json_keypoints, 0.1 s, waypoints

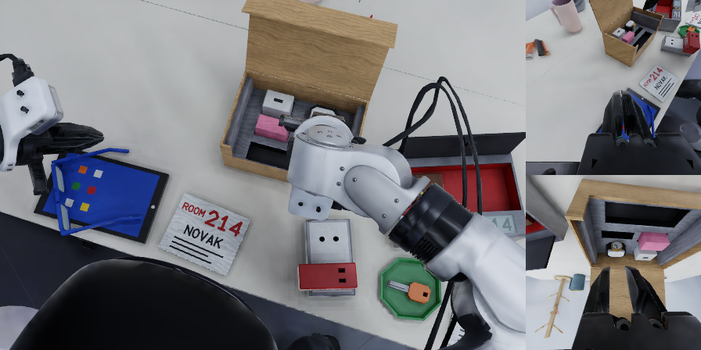R 352 -28 116, 57 7 -82, -12 99 0, 18. L 240 231 132, 53 -59 -61, -75 -66 -1, 0. Camera 96 -36 669, 29 10 -95, 33 -94 0
{"right": {"points": [283.2, -36.0, 214.1, 353.9, -47.1, 115.9, 349.5, -9.1, 115.9]}, "left": {"points": [176.7, 301.7, 205.6, 232.4, 224.2, 132.2, 247.4, 237.4, 132.4]}}

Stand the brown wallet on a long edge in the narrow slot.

{"right": {"points": [278.9, -98.0, 217.6, 350.8, -112.7, 119.4, 343.9, -63.0, 119.8]}, "left": {"points": [176.8, 302.2, 205.4, 232.1, 224.2, 132.1, 247.2, 237.4, 132.2]}}
